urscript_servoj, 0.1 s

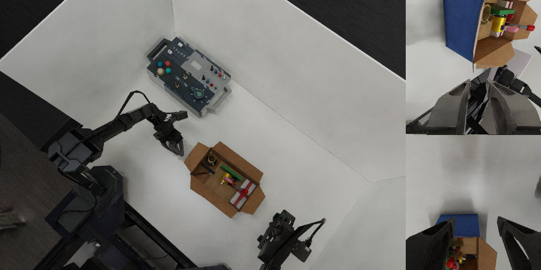R joints 0 -10 34 -1 65 91, 282 -289 201, 0 0 -100, -100 -3 0, 60. L joints 0 8 34 -53 73 26, 285 135 182, -18 -76 -62, 12 -65 75, 21. Camera 205 -39 1269, 17 13 -98, 64 -77 1
servoj([0.0068, -0.1760, 0.5975, -0.0239, 1.1381, 1.5878]) # right
rq_move(26) # right
servoj([-0.0017, 0.1404, 0.5993, -0.9231, 1.2792, 0.4521]) # left
rq_move(175) # left

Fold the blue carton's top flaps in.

rq_move(29) # right
servoj([0.0034, 0.1785, 0.6162, -0.9324, 1.2755, 0.4707]) # left
rq_move(163) # left
